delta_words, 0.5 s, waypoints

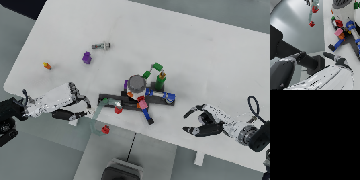R 141 563 60, -87 49 -9, 21 52 83, 37, tips -1 99 197, -1 167 206, -11 117 143, -31 122 144, -48 129 144. L -163 589 101, 81 50 -31, 56 -51 65, 17, tips 26 107 197, 28 156 205, 31 119 145, 50 121 142, 66 128 140. Camera 760, -2 96 27, 100 2 0

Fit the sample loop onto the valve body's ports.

R right 40 down 17 near 16 cw 1 open 6t500501500i500499500 L left 9 down 27 away 14 tipnear 26 ccw 34 tipright 12 close 17t500500500i500500500r500500500
